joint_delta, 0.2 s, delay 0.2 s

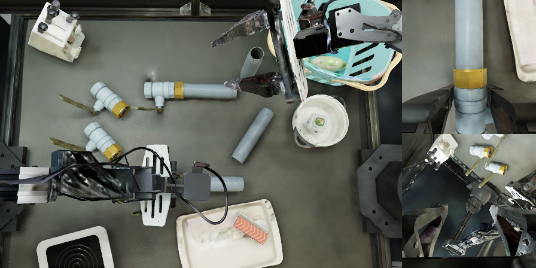R joints -38 -10 22 52 40 71, 192 -48 283, -1 84 -54, -77 -35 -54, 58. L joints 0 13 26 0 33 4, 11 44 36, -1 -32 -95, -100 1 1, 36. Camera 15 -5 734, 15 -2 -99, 1 -100 2

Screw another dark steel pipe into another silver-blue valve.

R500500500499500500501 L497526497510477503464
